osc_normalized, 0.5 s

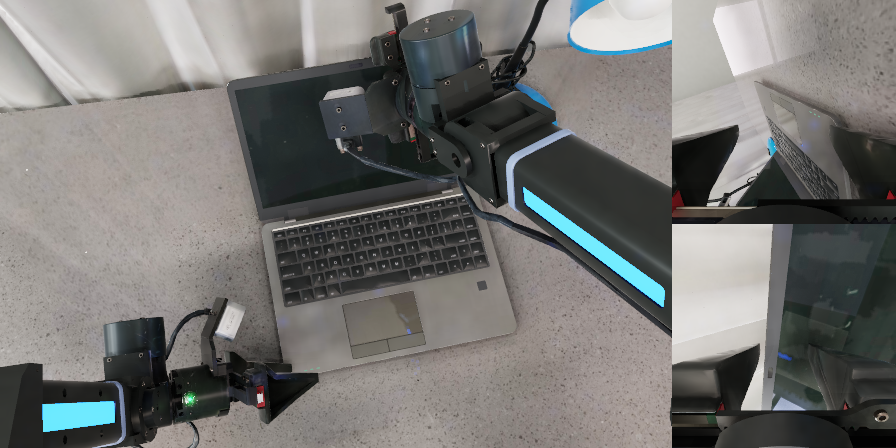R 591 -94 175, 73 14 -67, -66 -12 -74, 46. L 281 76 54, 1 -92 -40, 25 39 -89, 82. Camera 246 34 752, 29 -6 -96, -19 -98 0

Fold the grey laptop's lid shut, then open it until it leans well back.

[0.033, -0.001, -0.023, 0.005, -0.011, -0.002, -0.07, 0.000, 0.000, 0.002, 0.000, 0.000, 0.000, -1.00]
